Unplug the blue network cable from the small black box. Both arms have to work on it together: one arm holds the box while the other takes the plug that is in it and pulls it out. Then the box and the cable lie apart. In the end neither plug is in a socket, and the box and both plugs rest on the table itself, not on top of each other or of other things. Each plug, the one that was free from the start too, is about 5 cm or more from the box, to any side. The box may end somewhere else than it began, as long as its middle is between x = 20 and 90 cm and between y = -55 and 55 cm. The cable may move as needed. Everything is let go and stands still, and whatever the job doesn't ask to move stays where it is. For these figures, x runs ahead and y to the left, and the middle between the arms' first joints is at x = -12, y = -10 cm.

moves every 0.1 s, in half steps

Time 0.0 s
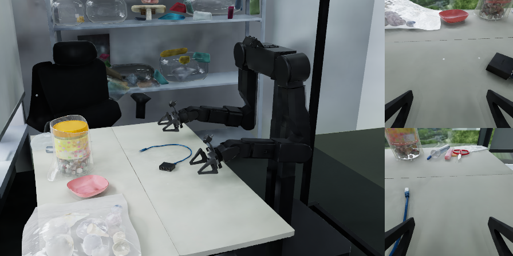C520 R458679748411533469468500595099e568680797 L501684639413537468467503594099e618679669

R505502476504494495500 L499498502506502500493
R509508454509488488500 L502498507513502500493
R508502428513482488500 L501492509516502502488
R506496421513480488500 L500486504520502503493
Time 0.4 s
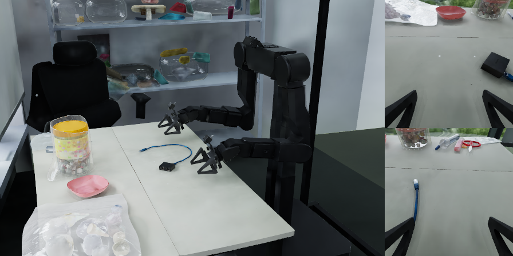C520 R460681739417542465460496591099e564680796 L501685641412541474469494595086e618679669

R504496431511484489500 L499486502514502503500
R508502433511484489495 L497484501513502505493
R512504423512482485495 L496484505518504504493
R509506431509484486500 L497484501514502503500
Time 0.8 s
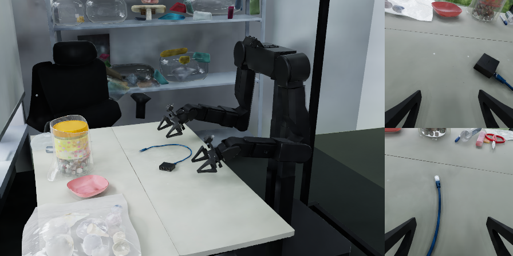C520 R462680727425552460449492585094e557680792 L501684642412543481472484594077e618679669

R506504427509484486500 L496482500515502506493
R510512427513484483500 L497482503518502504492
R508508428511484487500 L497484501514500503500
R509508429511484487495 L495480502515500506493
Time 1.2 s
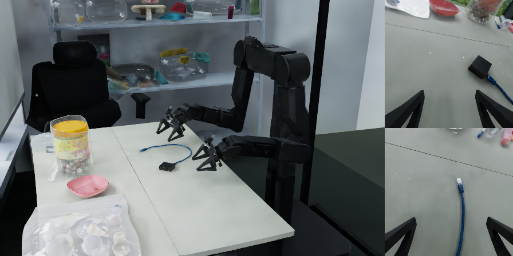C520 R463681714435562457439490579093e549679785 L501682643411544487474473593067e617680669

R510512427514482484495 L495482507519502505493
R509510431512484485500 L496484505515502506500
R508506426509484486500 L497484503515502506493
R513512426513482483500e444480462 L495484507518502503493
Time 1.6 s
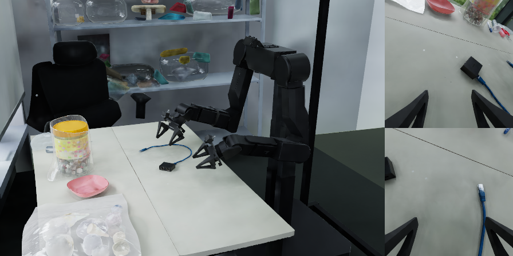C520 R465682702446572456429490570090e541677778 L501681645410544495476462589056e617680670

R513510430512484485500e446480467 L495482502514502503500
R509506431516482487500 L494478504515502506492
R514512428515482482500 L497484503518502504492
R512508428510484485500 L497484503515500506500
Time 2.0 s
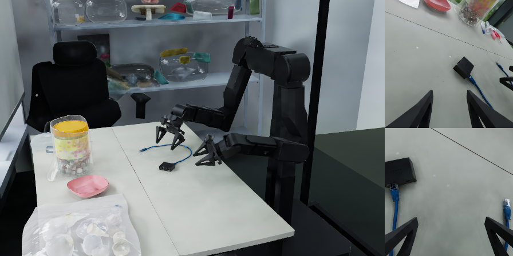C520 R467683692456580458422490562090e532673771 L501679647410543501479453586045e616680670

R514508428512484485494e448468457 L497484503516500504493
R514514428515482482494e439460458 L497484507519502505493
R509510437516482487500 L495482502515500506500
R508510443513486488500 L495486502514502503493
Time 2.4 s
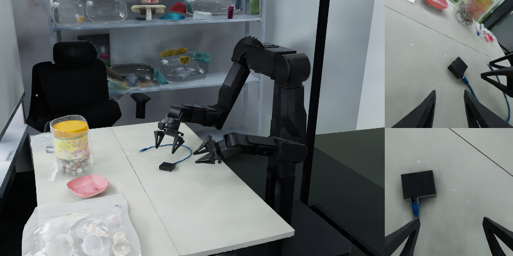C520 R468683677470587460414493551084e521666762 L501677648410542508481443580036e615680671

R517514442514486486500 L496484505516502504492
R516512446514488486500e454458464 L496486500511500504500
R510506455509490488500e451456476 L497488501511500504500
R499506478510492497500 L497490501507500503500
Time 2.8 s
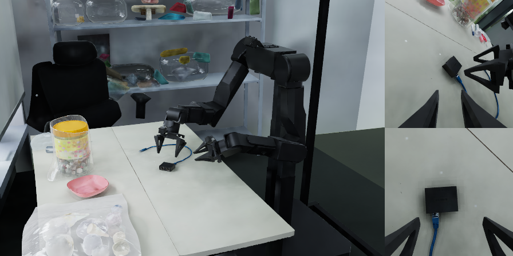C520 R471683667480590462410497542084e514659755 L501676649409541513482437575030e614680671

R499514491508496495500 L496490499506498502500
R505516487508496495500 L496490500507500503500
R503508482508496496500e467468490 L496488500507500505500
R506500477506494496500e466464489 L496490499
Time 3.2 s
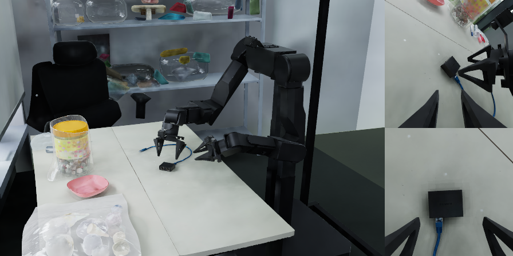C520 R473684664484592464408499540084e511656753 L501676649409540514482435574030e613680672

R499502487508494501500 L496492500505500504500
R496510494507498494500 L496490500507500503500
R502514490507498494500e478472490 L496492499506500502500
R499506491505500498500e474470495 L496492499
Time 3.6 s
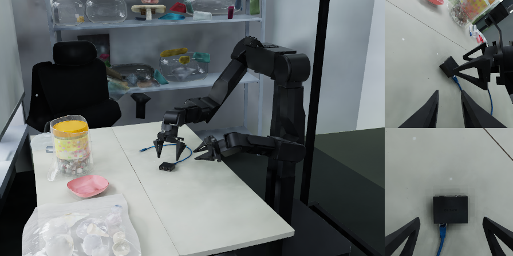C520 R473685661487593466407501537084e507651752 L501675650409540515483433572030e613680672

R496500500506498502500 L498494499
R492506510 L498494499
R495510509 L497496501
R499506504 L497496501
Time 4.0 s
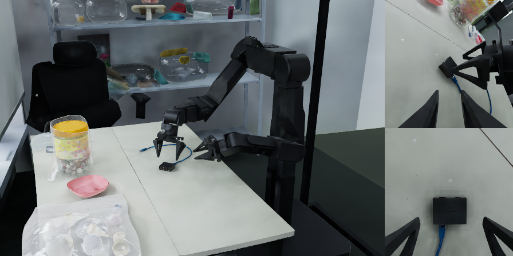C520 R472684661487593467407500537084e505650751 L501675650409539515483432571030e613681672

R499506504
hold
hold
hold
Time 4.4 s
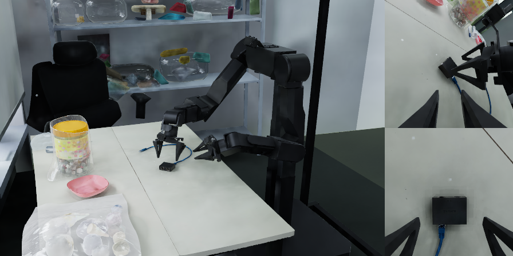C520 R472685661487594467407500537084e505649751 L501675650409539515483432571030e613681672

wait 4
R500512496500500500491
R498524489500498500491
R501522492502498501495
R503518491
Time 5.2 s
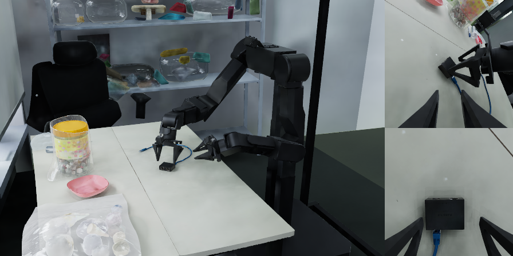C520 R471689662487594468407500538075e505649751 L501674650409539516483432571030e613681672

R506514483e488482491
R506516483e485478490
R498514493503496503500
R494516500
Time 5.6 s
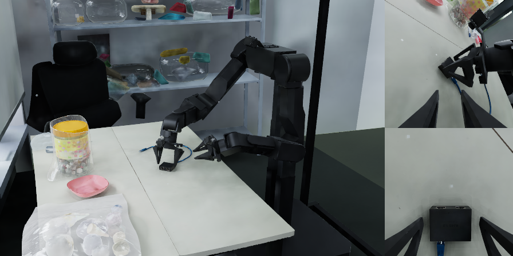C520 R471691658487594467407500536075e503646749 L501674650409539516483432571030e613681672

R501516498
R503512493
R503512493
R505506491500500500468e494488493
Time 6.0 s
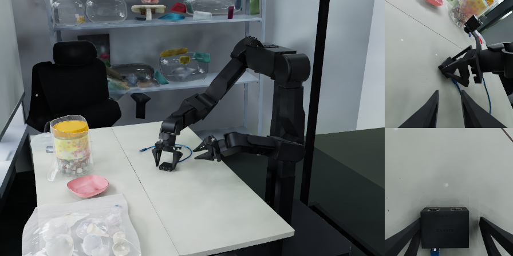C520 R470695659487594468407500538068e503646749 L501674650409539516483432571030e613681672

R508500490500498500467e494488493
R500500500500500500500
R500500500500500500506
R497500501500500500506
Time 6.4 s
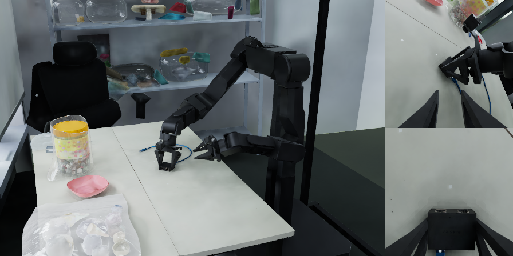C520 R471694658488594468407501537057e502644748 L501674650409539516483432571030e613681672

R499500502500500500505
hold
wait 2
R499496497499502502500
R498494493
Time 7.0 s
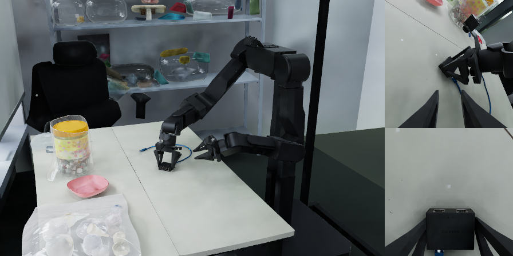C520 R471695659487594468407500538060e502644749 L501674650409539516483432571030e613681672

R501496492497502501483
R501496492497500501483
R502496494500500500488
R501496496500500500488
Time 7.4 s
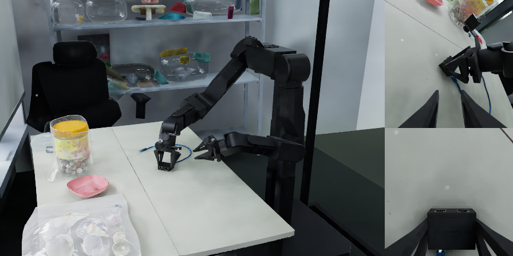C520 R470694658487594468408500539056e502644749 L501674650409539516483432571030e613681672

R502496494500500500488
R502496494
R502496494
R502496494
R501498496
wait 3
R500490500
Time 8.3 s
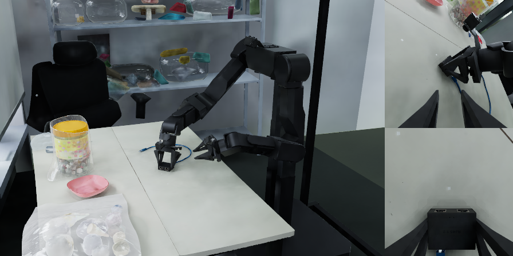C520 R471694658487594468408500539056e502644748 L501674650409539516483432571030e612681672

R500482500
R499470497491506497490 L497500503
R499462497483512494490 L493502508
R502468501477516487490 L488502515
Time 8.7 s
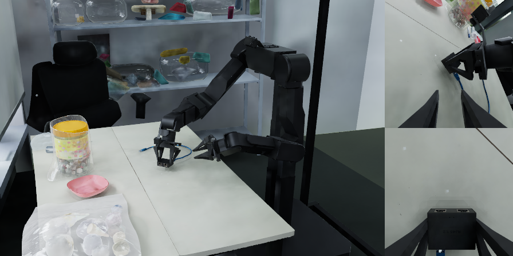C520 R470688657487592464410504544056e502645749 L500674650409538515484432571030e612681673

R500486511474522484490e502522539 L485506518
R502502518473524481490e509530544 L483508523
R501504522476522485490 L482508525
R508496512473522479490 L484510526e494500493
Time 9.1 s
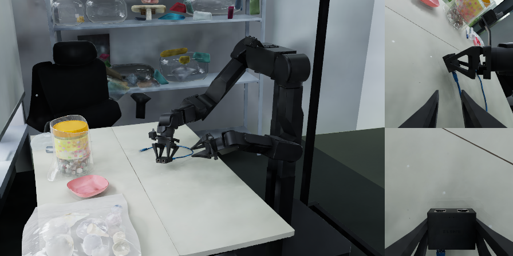C520 R469686658490586450420523556056e504649755 L497673653408537515484431571030e610681674

R507492509473522481490 L482512525e495500492
R500490511472524483490 L484514526
R501492515473524481490 L485514518
R500494517473524481490 L483514522
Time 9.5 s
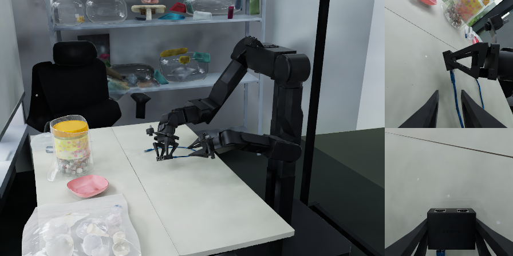C520 R469684659490578438432540561056e508655758 L495674656408537515484432571030e609681674

R501492515473524481490 L484514526
R501492515473526481490e526530527 L483514528e495500492
R502490511473524481490e528528523 L485514524e494498487
R500492517477520487490 L482516525
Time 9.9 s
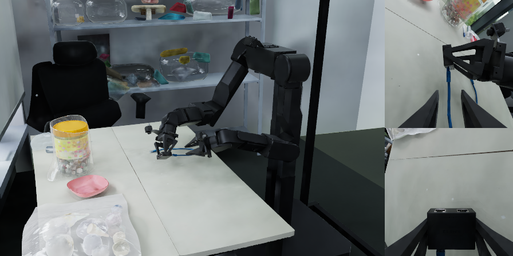C520 R468681660487565425451561562056e514661761 L491674661408536515485431571030e606681675

R500494517476522485490 L481518516
R506498513483514487490 L475520516
R509496503490506492490 L473522516
R507492498493504497490e497500509 L473522516e484498481
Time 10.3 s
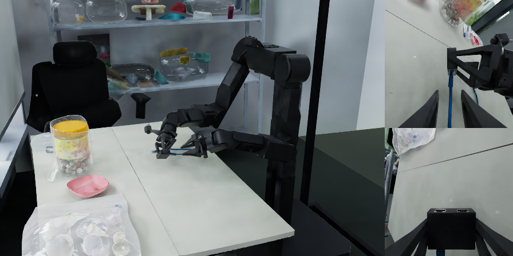C520 R467681662484559421461570561056e518664763 L487676662408536514484431571030e603681674

R507492498494502498490e493498512 L481522512e489496477
R507500505 L487518512500504496500
R500498506 L490518505
R500498504 L486516508
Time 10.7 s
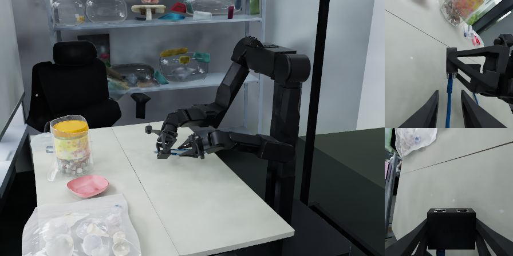C520 R468681662483559421462570560056e518664763 L484677663408537515484431571030e601681672

R500498504 L484516509
L486516508e493496478
L493514508e497496480
R504502500e493496508 L500514506497504497500
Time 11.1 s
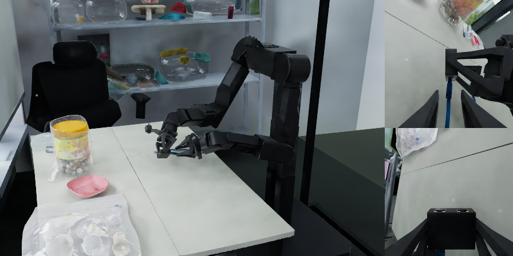C520 R468681662484558420462571560056e517664764 L481678664408536515484431570030e599681671

Re493496508 L502514501
L502514501
R494494500 L501512503
R494494498 L502514501
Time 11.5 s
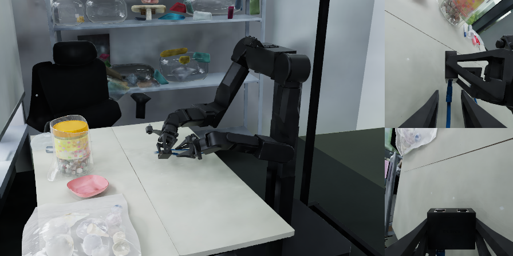C520 R468681662485559421462571560056e517664765 L481678664408537515484431570030e599681670

R496496499 L501508503
L502506501
hold
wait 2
L492504504500500500495
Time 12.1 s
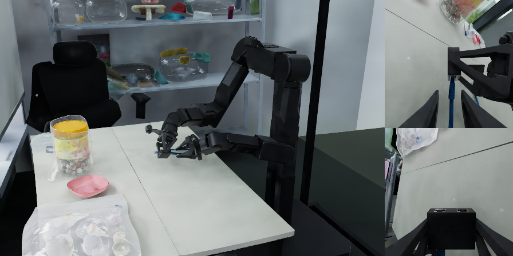C520 R468681662484558420461570560056e516664765 L481679664409537515484431571029e599680670

L485504505500500500495
L481502506
L486496503
L486496503
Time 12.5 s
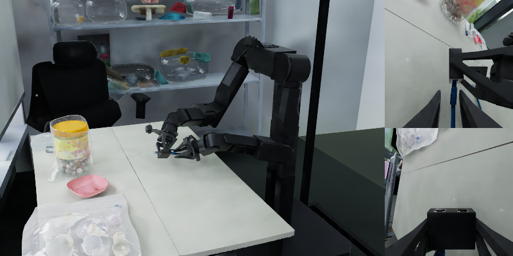C520 R468681662484558420461570560056e516664765 L479680664409538515484431571025e598680669

L485500505e487498489
L480498508e483496487
L482496508
L490496498
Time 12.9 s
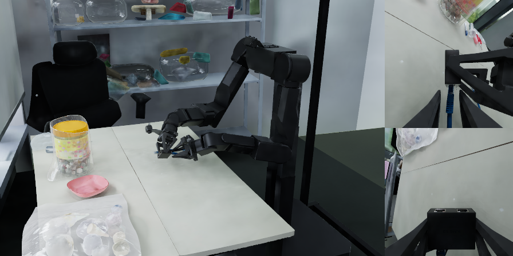C520 R468681662484559421461570560056e516664765 L477681666409538515484432571025e596680668

L496496500
L497496501
L497496501
L497496501
L497496501500500500476
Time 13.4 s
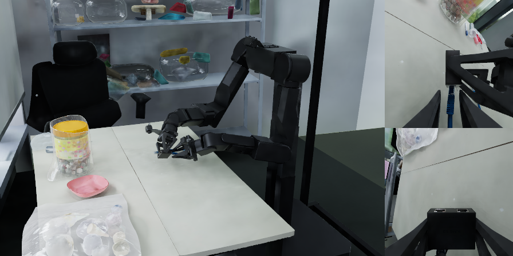C520 R468681662484559421461570560056e516663765 L477681666409538515484432571018e596680668

L497496501500500500476
L499496497500500500490
L499496497500500500495
L499496497500500500495
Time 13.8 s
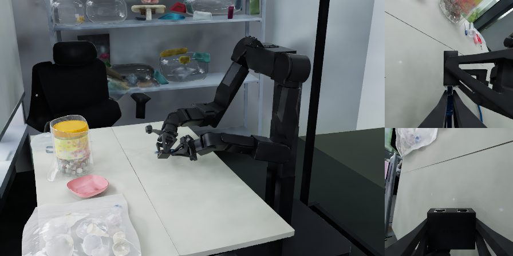C520 R468681662484559421462570560056e516663765 L476680666409538516484432571007e595680668

L499496497500500500495
hold
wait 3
R496500499 L502500501
R491498497 L506502502
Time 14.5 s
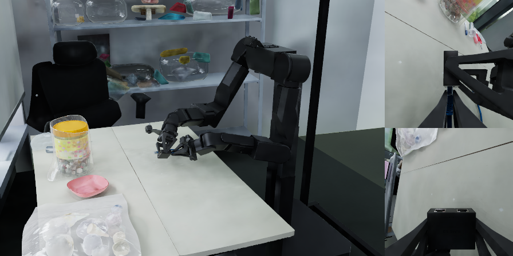C520 R468681662484559421462570560056e516663765 L476680666409538516484432571006e595680668

R482494491 L511504504
R474492488 L517506506
R471494487 L522506508
R471498487 L526512510
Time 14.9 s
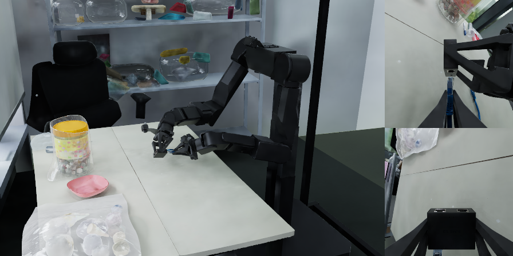C520 R464680661484559421460569560056e513661764 L477679667409537516484432571006e596680668

R474496484 L526514510
R475494482e475474486 L526512510
R476496485503500499490e470470489 L525512507494498498495e526500495
R476502491512496507490 L521516506489498494495e521500491
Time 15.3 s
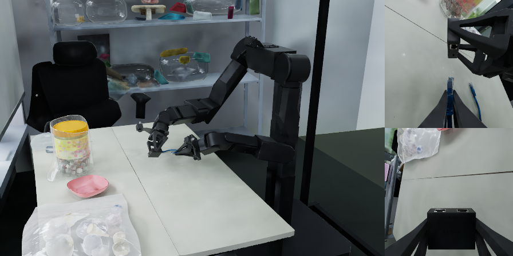C520 R458678658484558421461570560056e508656761 L480681667408538514483432571006e599680669

R483516500522492508490 L518520509480502486495
R487526506533490510490 L512518509474500484495
R486526510536488513490 L507514509471500485495
R483524511535488515490 L506512507471502485495
